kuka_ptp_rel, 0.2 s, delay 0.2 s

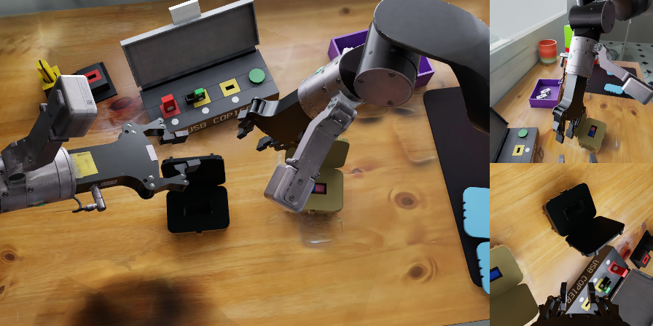R joints 82 40 -93 -94 0 -16 53, 428 -17 123, 6 52 -85, 37 78 50, 27. L joints -81 77 99 -121 -68 10 -24, 373 79 210, 31 -85 -43, -94 -34 0, 34. Camera 125 14 812, 36 -2 -93, -5 -100 0

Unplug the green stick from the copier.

R: PTP_REL {A1 0.54, A2 -5.53, A3 0.01, A4 4.90, A5 -5.54, A6 -4.28, A7 0.74}
R: GRIP(28.0)
